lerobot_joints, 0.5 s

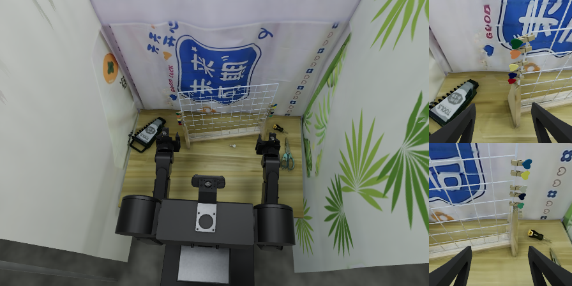R joints -3 8 -4 -107 -12 2 38, 478 -248 292, 95 4 -30, 3 -100 -4, 59. L joints 2 -3 -1 114 1 3 -47, 454 211 308, 93 2 -36, 2 -100 0, 59. Camera -138 -29 1365, 47 2 -88, 6 -100 1
{"right_j1.pos": -2.6, "right_j2.pos": 8.2, "right_j3.pos": -4.3, "right_j4.pos": -106.9, "right_j5.pos": -12.1, "right_j6.pos": 2.3, "right_j7.pos": 37.9, "right_grip.pos": 59, "left_j1.pos": 1.9, "left_j2.pos": -2.7, "left_j3.pos": -1.3, "left_j4.pos": 114.2, "left_j5.pos": 1.5, "left_j6.pos": 3.2, "left_j7.pos": -47.3, "left_grip.pos": 59}

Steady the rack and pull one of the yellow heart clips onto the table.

{"right_j1.pos": -16.9, "right_j2.pos": 14.6, "right_j3.pos": -6.8, "right_j4.pos": -78.1, "right_j5.pos": -25.0, "right_j6.pos": 17.4, "right_j7.pos": 12.6, "right_grip.pos": 62, "left_j1.pos": 11.3, "left_j2.pos": 1.6, "left_j3.pos": -7.7, "left_j4.pos": 107.8, "left_j5.pos": -5.2, "left_j6.pos": 9.1, "left_j7.pos": -38.7, "left_grip.pos": 62}
